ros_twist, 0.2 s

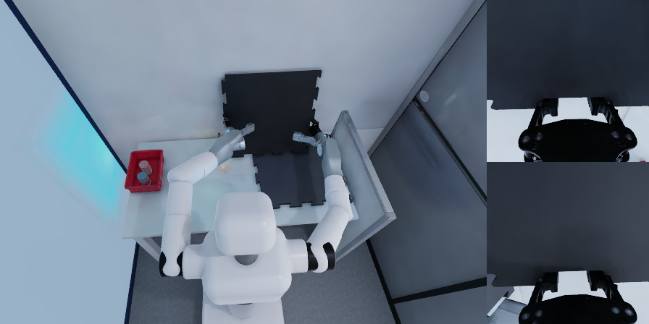R 765 -409 199, 94 5 -33, 33 2 94, 36. L 760 75 253, 92 19 -33, -34 -2 -94, 36. Camera -196 26 1246, 56 -3 -83, -4 -100 1

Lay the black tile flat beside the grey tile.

right_twist: {linear: {x: -0.008, y: -0.002, z: 0.028}, angular: {x: 0.00, y: 0.00, z: 0.00}}
right_gripper: {position: 0.070}
left_twist: {linear: {x: -0.005, y: -0.001, z: 0.028}, angular: {x: 0.00, y: 0.00, z: 0.00}}
left_gripper: {position: 0.070}
